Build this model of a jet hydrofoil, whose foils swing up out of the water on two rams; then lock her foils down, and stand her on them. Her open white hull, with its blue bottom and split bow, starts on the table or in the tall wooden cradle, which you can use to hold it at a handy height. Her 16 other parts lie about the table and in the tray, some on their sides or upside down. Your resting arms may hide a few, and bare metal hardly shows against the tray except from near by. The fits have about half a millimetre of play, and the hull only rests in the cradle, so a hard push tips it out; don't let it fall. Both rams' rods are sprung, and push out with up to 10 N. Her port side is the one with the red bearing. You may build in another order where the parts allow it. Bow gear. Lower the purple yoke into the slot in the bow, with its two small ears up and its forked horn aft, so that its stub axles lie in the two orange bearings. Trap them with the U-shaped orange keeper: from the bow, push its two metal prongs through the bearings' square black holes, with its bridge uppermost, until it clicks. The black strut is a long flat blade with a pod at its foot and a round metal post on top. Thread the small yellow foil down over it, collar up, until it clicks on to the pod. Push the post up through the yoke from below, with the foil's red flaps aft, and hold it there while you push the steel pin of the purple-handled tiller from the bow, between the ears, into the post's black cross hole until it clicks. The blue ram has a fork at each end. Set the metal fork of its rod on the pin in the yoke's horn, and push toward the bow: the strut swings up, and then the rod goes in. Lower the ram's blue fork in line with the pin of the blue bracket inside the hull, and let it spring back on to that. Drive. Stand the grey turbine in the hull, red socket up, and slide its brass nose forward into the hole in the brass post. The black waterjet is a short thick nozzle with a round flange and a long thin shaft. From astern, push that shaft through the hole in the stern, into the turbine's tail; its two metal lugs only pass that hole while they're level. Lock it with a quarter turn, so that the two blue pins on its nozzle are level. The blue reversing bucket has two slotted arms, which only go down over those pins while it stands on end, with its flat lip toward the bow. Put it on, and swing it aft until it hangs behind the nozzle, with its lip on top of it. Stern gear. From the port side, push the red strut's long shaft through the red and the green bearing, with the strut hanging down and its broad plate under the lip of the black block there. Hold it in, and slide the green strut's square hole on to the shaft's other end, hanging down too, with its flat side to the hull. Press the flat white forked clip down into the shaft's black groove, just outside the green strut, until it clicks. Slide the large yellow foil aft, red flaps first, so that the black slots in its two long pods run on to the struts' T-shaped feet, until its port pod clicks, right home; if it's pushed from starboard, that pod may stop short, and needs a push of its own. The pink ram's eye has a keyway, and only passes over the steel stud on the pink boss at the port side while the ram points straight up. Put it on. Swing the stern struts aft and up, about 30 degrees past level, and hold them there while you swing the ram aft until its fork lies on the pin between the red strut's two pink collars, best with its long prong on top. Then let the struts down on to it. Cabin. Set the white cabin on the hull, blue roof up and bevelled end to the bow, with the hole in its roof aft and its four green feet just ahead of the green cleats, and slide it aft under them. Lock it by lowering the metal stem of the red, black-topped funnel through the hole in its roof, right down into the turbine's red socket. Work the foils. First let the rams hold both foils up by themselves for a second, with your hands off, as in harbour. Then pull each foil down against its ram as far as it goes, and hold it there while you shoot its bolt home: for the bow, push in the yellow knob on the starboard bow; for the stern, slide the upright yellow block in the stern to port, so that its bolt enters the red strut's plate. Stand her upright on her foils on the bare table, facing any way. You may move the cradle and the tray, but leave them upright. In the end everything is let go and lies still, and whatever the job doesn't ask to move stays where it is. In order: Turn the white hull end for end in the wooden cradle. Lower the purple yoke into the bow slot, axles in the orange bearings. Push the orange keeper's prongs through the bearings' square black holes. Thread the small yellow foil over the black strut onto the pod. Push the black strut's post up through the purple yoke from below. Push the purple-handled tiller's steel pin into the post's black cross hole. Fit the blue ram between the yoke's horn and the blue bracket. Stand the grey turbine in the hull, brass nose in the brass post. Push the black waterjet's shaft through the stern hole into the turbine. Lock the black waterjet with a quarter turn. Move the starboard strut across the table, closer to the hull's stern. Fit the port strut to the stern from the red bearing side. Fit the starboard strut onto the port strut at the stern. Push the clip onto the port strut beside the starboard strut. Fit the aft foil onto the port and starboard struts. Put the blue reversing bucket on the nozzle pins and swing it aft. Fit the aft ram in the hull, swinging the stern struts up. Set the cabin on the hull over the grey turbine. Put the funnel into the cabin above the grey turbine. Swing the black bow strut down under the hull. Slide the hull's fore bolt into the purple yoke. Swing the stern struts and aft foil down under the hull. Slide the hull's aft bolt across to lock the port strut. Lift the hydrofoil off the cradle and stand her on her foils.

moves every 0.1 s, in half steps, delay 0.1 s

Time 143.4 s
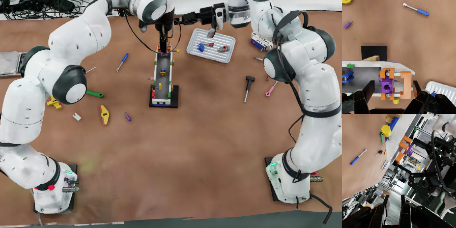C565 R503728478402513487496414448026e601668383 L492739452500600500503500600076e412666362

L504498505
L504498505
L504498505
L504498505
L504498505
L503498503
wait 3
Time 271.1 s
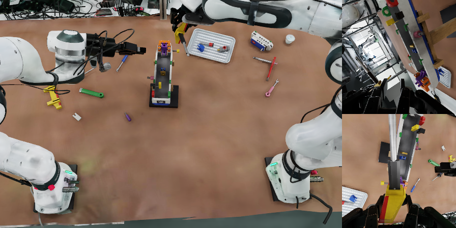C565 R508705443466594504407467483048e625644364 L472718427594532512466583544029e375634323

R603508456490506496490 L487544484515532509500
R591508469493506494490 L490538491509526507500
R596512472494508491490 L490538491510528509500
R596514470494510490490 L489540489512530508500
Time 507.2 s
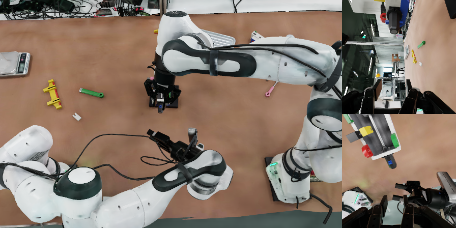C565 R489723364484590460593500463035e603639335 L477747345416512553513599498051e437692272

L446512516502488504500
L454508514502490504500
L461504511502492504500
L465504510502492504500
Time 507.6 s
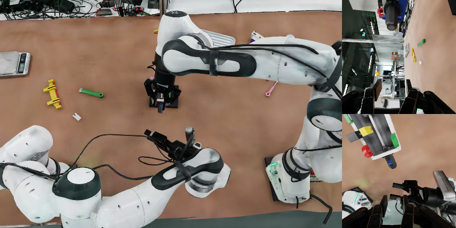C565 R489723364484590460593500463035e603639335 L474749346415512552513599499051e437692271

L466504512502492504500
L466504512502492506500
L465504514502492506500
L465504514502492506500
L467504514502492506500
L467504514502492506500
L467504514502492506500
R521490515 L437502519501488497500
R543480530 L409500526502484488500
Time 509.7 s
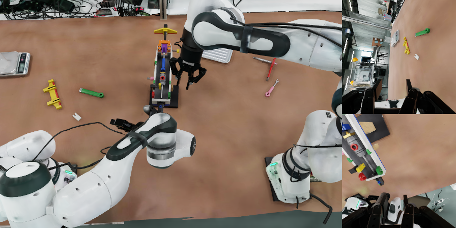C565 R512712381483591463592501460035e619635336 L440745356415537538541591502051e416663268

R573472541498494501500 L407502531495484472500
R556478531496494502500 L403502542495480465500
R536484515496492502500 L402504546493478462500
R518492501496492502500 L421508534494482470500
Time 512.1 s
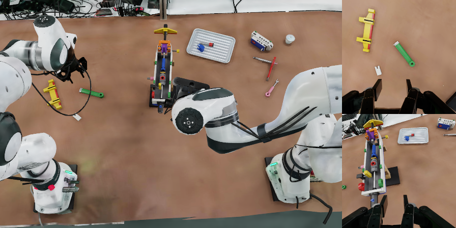C565 R510723368500579561598513483035e625633325 L394752413498600502579500561051e386635304

R447554487551502481500 L512582536497448497500
R441552487553502483500 L508582536497448499500
R439552488553502483500 L502582536496448502500
R436554487553502483500 L500584537496450502500
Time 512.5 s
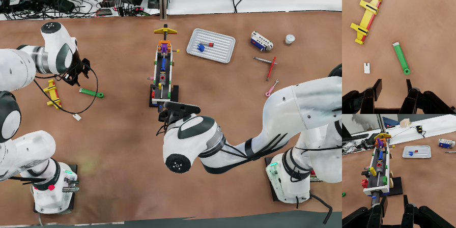C565 R505730364502560580599511489035e611636323 L396764418500600502559498581051e382634317

R438554486553504483500 L502588538496450500500
R438554486554504484500e343584475 L507592538497450497500
R451542492540506488500e377570483 L508568531497466497500
R453544491540506488500 L510572524496480495500
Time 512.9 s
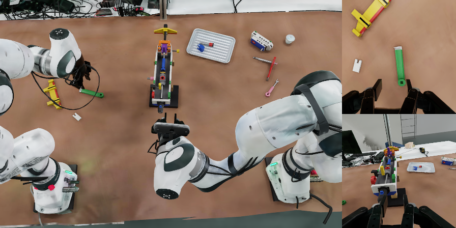C565 R499736361502537593600508495035e594643319 L395777422498600502535499594051e374635332

R455544495540506488500 L505570517497490497500
R464534502534506488500 L499554513
R464542495537506489500 L499534509
R462542492541506490500 L501514508
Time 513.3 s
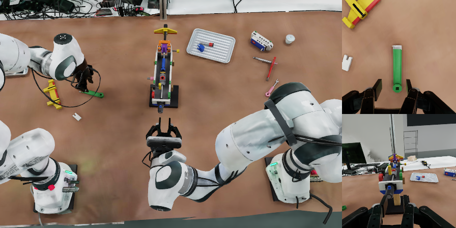C565 R493741359502521598600505497035e582652316 L396787423500600500527500596051e364639344

R467536494537506491500 L499500509
R475532508529506492500 L497492510502504506500
R483524522521506494500 L495492509502504506500
R491512532516508496500 L494494507502504506500
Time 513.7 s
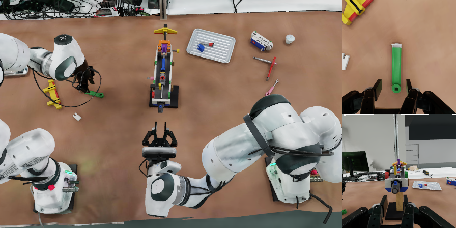C565 R489745357501507600600502499035e573660313 L397788424502600499527500596051e363641347

R495504535512508497500 L491494506502504506500
R498502531511508495500 L491494506502504506500
R499506529511508495500 L491494506502504506500
R499510529511506495500 L491494506502504506500
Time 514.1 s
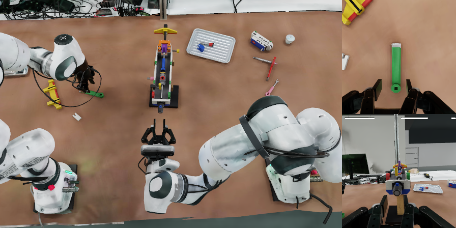C565 R488745361501503600600502499035e572662313 L397788424502600499527500596051e363641347

R498512527509506494500 L491494506502504506500
R501512523509506494500 L493494503
R501514519507506495500 L494496502
R502514514507506495500 L496496500
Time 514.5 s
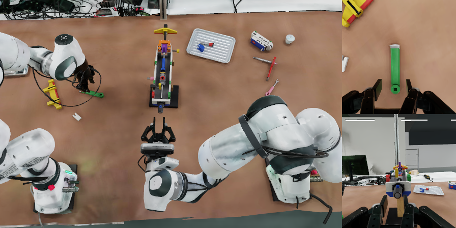C565 R488745363501502600600502499035e571662313 L397788425501600500528500596051e363641347

R502514514507506495500 L495496498
R502514514507506495500 L495496498
R502514514507506495500 L495496498
R502514514507506495500 L495496498
R501512513505506496500 L495496498
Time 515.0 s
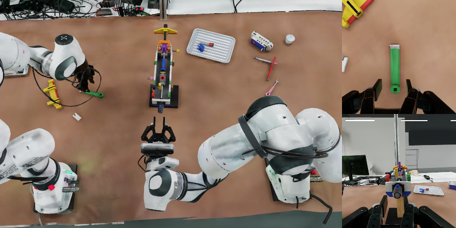C565 R488745363502501600600501498035e571662313 L397788425501600500529499596051e363641347

R499506507505506496500 L495496498
L495496498
R497496497 L495496498
R498494496 L495496498
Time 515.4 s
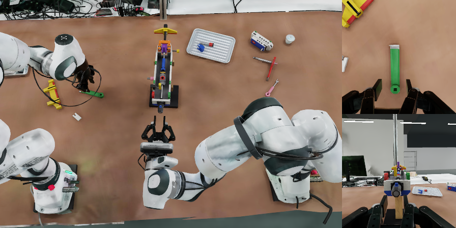C565 R488747365504499600600501496035e569665313 L397788425501600501529499596051e363641347

R498494496 L497498497
R498494496 L497500497
R500494496
R500494496
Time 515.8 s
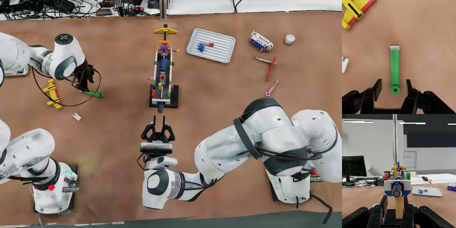C565 R488747365504499600600501496035e569665313 L396788425500600501529500596051e363640346

R500494496
R500494496
R500496496
R500496496
R500498496
R500498496
R500498496
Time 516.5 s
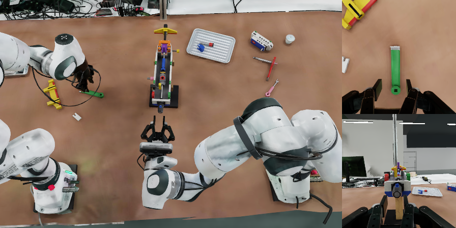C565 R488747365504499600600501496035e569665313 L396788425499600500529500596051e363640346

hold
hold
hold
hold
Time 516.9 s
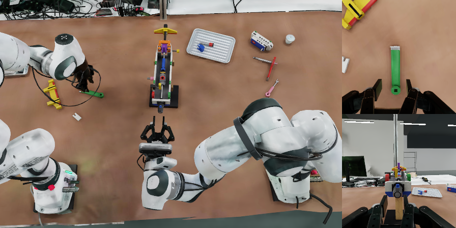C565 R488746364504498600600500496035e569665313 L396788425499600500529500596051e363640346

R503502503
R503502501
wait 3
R507502517
R508500529
R509500537496500502500
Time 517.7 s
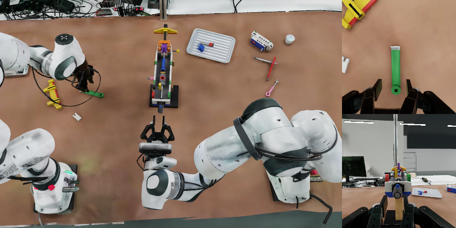C565 R488746365505498600600500495035e569665313 L396788424499600500529500596051e363640346

R510502539
R506504536494498500500
R505506535494496500500
R507504532494496500500
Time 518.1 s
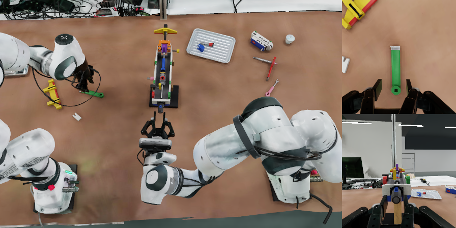C565 R488746370507497600600500493035e569665314 L396788424499600500529500596051e363640346

R504504524494494500500
R504502524494494500500
R504502524496494500500
R504500526496492500500
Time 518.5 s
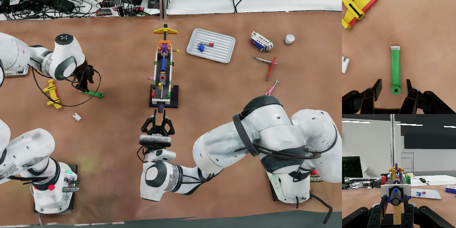C565 R489746372508498600600500492035e568665315 L396788424499600500529500596051e363640346

R503500523496492500500
R501500519496492500500
R502498514496492502500
R500496511496492502500
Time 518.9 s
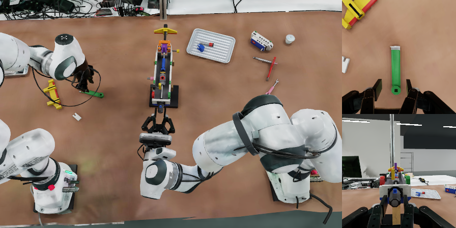C565 R489747374508498600600500492035e568665315 L396788424499600500529500596051e363640346

R500496511496492502500
R500496511496492502500
R500496511496492502500
R500496511496492502500
R502496510496492502500
R505496507496494502500
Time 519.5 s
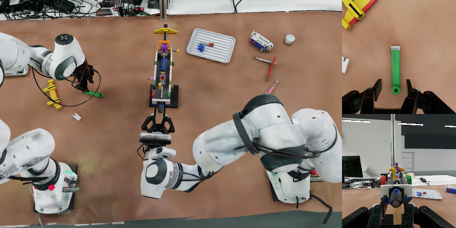C565 R488747375507498600600499493035e569665316 L396788424499600500529500596051e363640346

R505496502
R504498498
hold
hold
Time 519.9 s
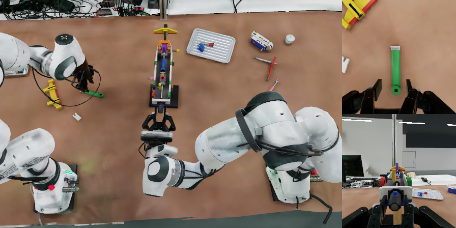C565 R489746376505499600600499495035e570663317 L396788424499600500529500596051e363640346

hold
R500500500499500503464
R500500500499500503464
R500500500501500502465
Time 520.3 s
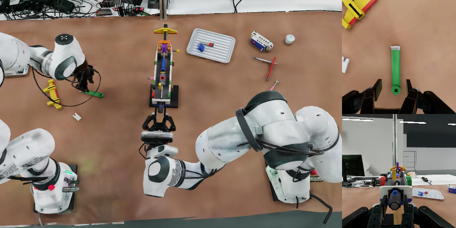C565 R489746375505500600600499495029e570663317 L396788424499600500529500596051e363640346

R500500500501500502477
R500500500501500502477
R500500500501500502477
hold
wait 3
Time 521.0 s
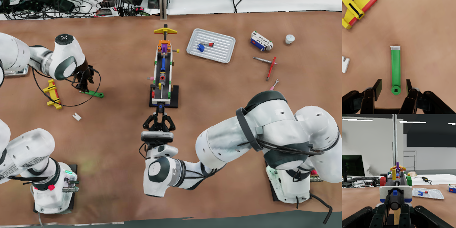C565 R489746375505500600600500495023e570662317 L396788424499600500529500596051e363640346

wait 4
R501500502
R500500506
R501500508
R500500511
R501500513
R502500514
R501500513
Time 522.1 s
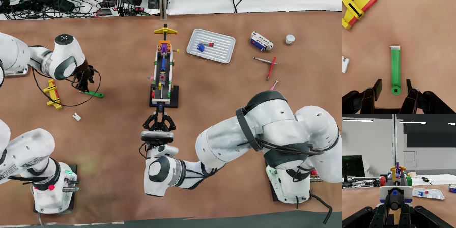C565 R489746375504500600600500496023e570662317 L396788424500600500529500596051e363640346

R501500513
R501500513
R501500513
R501500513
R501500513
R501500513
R501500513
R501500513499502487490
R501500513498502473490
R501500513497502460490
R501500513498502453490
R501500513497502451490
R501500513497502450490
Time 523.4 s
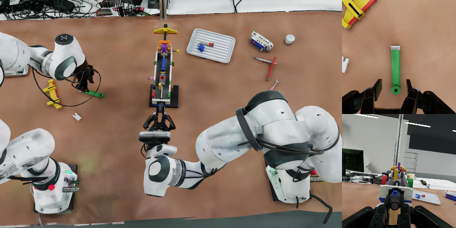C565 R489746376504500600599485496023e570662317 L396788424500600500529500596051e363640346

R501500513497502450490
R501500513499502449490
R501500513499502449490
R501500513499502449490
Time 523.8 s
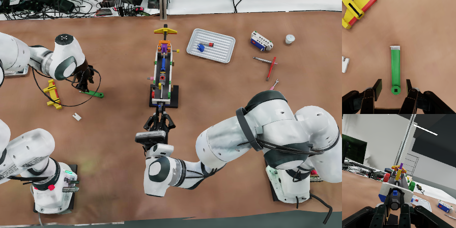C565 R489746376504500600593463496023e570662317 L396788424500600500529500596051e363640346

R501500513499502449490
R501500513499502449490
R501500513499502449490
R501500513499504449490
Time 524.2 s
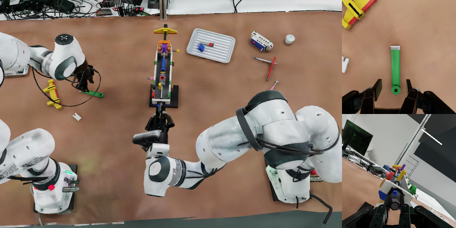C565 R489746376504500600582443497023e570662317 L396788424500600500529500596051e363640346

R501500513499504449490
R501500513499504449490
R501500513499504449490
R501500513499504449490
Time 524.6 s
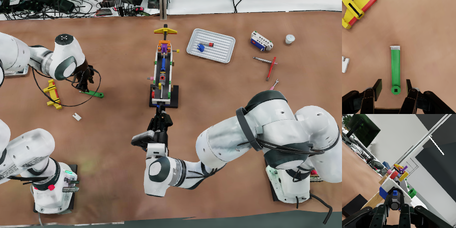C565 R489746376504500600567426497023e570662317 L396788424500600500529500596051e363640346

R501500513499504449490
R501500513499504449490
R501500513499504449490
R501500513499504451490
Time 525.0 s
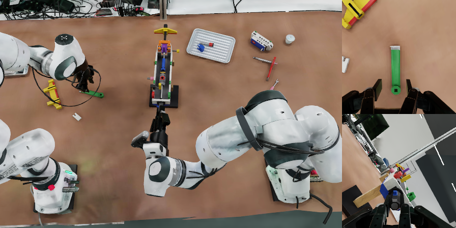C565 R489746376504500600548412498023e570662317 L396788424500600500529500596051e363640346

R501500513501504450490
R501500513500504448490
R501500513500504448490
R501500513500504448490
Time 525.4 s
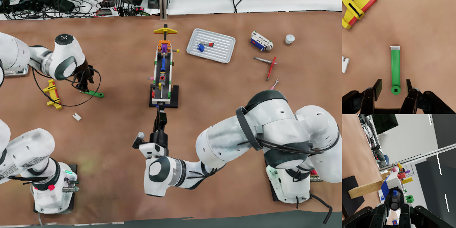C565 R489746376504500600524403499023e570662318 L396788424500600500529500596051e363640346

R501500513501504450490
R501500513501504450490
R501500513502504462490
R501502513503504475490
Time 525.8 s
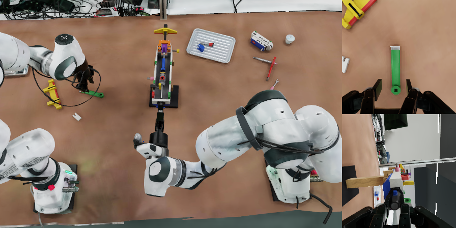C565 R489746376503500600505400500023e570662318 L396788424500600500529500596051e363640346

R501502513502504484490
R501502513502504488490
R501500513503504490490
R501500513503504490490
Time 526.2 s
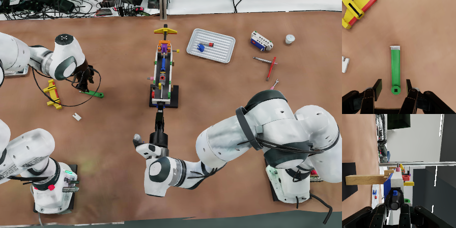C565 R489746376503500600500400500023e570662318 L396788424500600500529500596051e363640347

R501500513503504490490
R501500513503504490490
R501500513503504490490 L502520499
R501500513503504492490 L502542499501498502500
R501500513503504492490 L502542499
R501500513503504492490 L504552498
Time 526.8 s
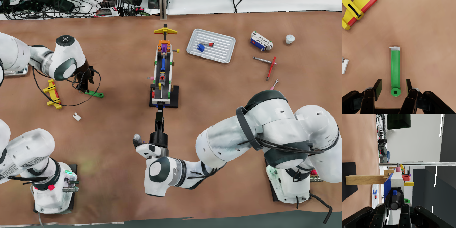C565 R489746376503500600500400500023e570662318 L396790425498600501528499596051e362641348

R501500513501504493490 L504550498
R501500513501504493490 L502546504
R501500513501504493490 L502540504
R501500513501504493490 L502534504
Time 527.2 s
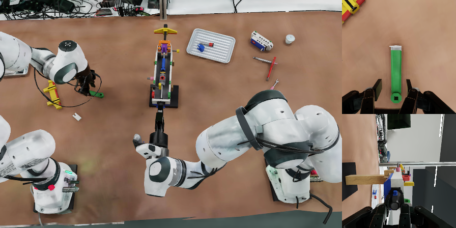C565 R489746376503500600500400500023e570662318 L396797424499600501528500596051e359645354

R501500513501504493490 L500528504
R501500513501504493490 L500522504
R501500513501504493490 L500520504
R501500513501504493490 L498520505
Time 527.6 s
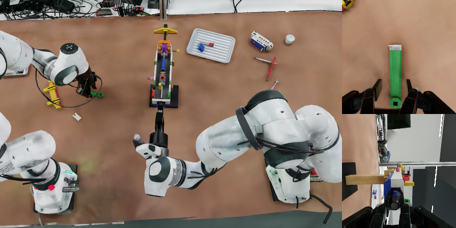C565 R489746376503500600500400500023e570662318 L396801424499600500528500596051e358647358

R501500513501504493490 L498520505
R501500513501504493490 L500514504
R501500513501504493490 L500510504
R501500513501504493490 L500504504
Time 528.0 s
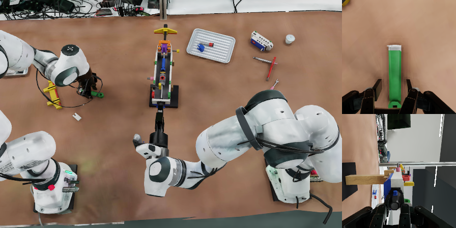C565 R489746376503500600500400500023e570662318 L396803424499600500528500596051e358649360

R501500513501504493490 L497502503
R501500513501504493490 L497500503
R501500513501504493490 L497500503
R501500513501504493490 L497500503
R501500513501504493490 L497500503
R501500513501504493490 L496500502
R501500513501504493490
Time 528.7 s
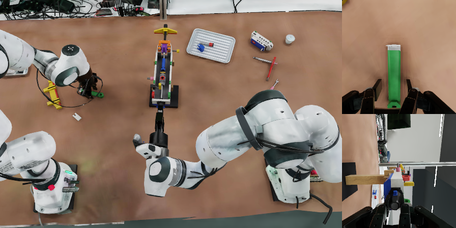C565 R489746376503500600500400500023e570662318 L397804424499600500528500596051e358649360

R501500513501504493490
R501500513501504493490
R501500513501504493490
R501500513501504493490
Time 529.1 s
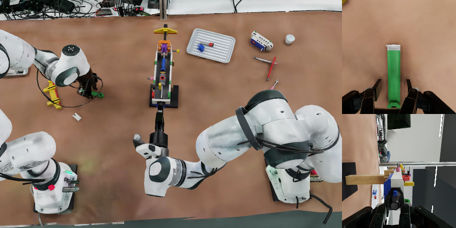C565 R489746376503500600500400500023e570662318 L397804424499600500528500596051e358649360

R501500513501504493490
R501500513501504493490
R501500513501504493490
R501500513501504493490
R501500513501504493490
R501500513501504493490
R501500513501504493490
R501500513501504493490
R501500513501504493490
R501500513501504493490
R501500513501504493490 L499500498500500500460
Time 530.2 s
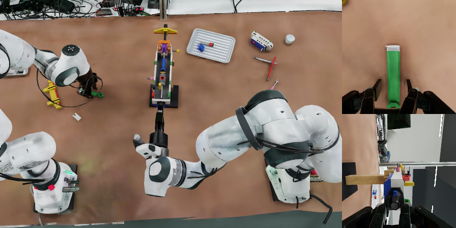C565 R489746376503500600500400500023e570662318 L396804425499600501528500596051e358649360

R501500513501504493490 L499500498500500500460
R501500513501504493490 L498502496500500500460
R501500513501504493490 L498502496500500500465
R501500513501504493490 L500502496500500500476
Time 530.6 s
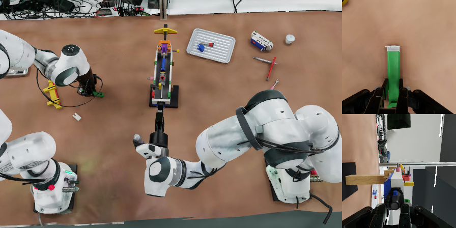C565 R489746376503500600500400500023e570662318 L396804425499600501528499596024e359649360

R501500513501504493490 L500502496500500500476
R501500513501504493490 L500502496500500500476
R501500513501504493490 L500502496
R501500513501504493490 L500502496
R501500513501504493490 L500502496
R501500513501504493490 L500502496
R501500513501504493490 L500502496
R501500513501504493490 L500502496
R501500513501504493490 L500502496
R501500513501504493490
